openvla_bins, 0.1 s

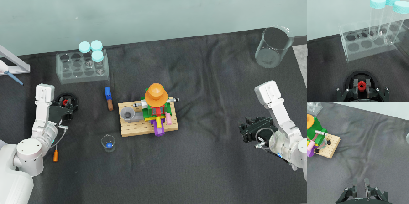R 240 55 986, -33 -25 91, 88 -42 21, 16. L -274 2 1182, 15 -56 82, 98 17 -7, 16. Camera 1083, 0 -44 -90

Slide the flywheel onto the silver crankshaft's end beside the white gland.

128 128 128 128 128 128 56 128 127 125 128 128 128 0
